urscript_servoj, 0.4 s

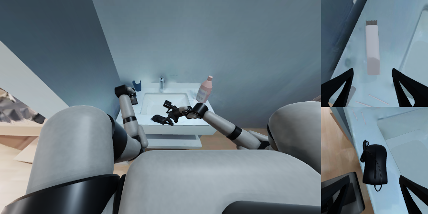R joints -10 40 -37 -128 7 48 -34, 454 21 67, 24 67 -70, 94 -34 0, 89. L joints -6 -8 19 -113 4 87 14, 569 299 83, 47 20 -86, 38 -93 0, 71. Torso joints 662. Base. Camera 64 62 569, 70 0 -72, 0 -100 0
servoj([-0.1710, 0.6934, -0.6538, -2.2331, 0.1298, 0.8381, -0.5938]) # right
rq_move(2) # right
servoj([-0.0966, -0.1362, 0.3244, -1.9657, 0.0681, 1.5129, 0.2357]) # left
rq_move(54) # left
set_torso([0.662])
set_base([0.000, 0.000, 0.0000])

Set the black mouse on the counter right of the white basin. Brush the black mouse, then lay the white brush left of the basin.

servoj([-0.1619, 0.6494, -0.6769, -2.2152, 0.1122, 0.8591, -0.5583]) # right
servoj([-0.0928, -0.1901, 0.3395, -1.9569, -0.0782, 1.5019, 0.1411]) # left
rq_move(50) # left
